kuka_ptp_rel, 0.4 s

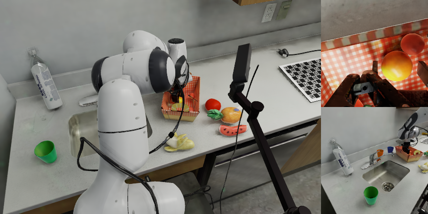R joints -15 42 -22 -96 13 135 90, 550 -392 25, -6 -7 -100, 75 -66 0, 63. Camera -202 0 881, 63 -24 -73, -36 -93 0

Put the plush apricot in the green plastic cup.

PTP_REL {A1 -0.06, A2 0.25, A3 0.06, A4 0.20, A5 0.05, A6 0.03, A7 -0.03}
GRIP(58.5)
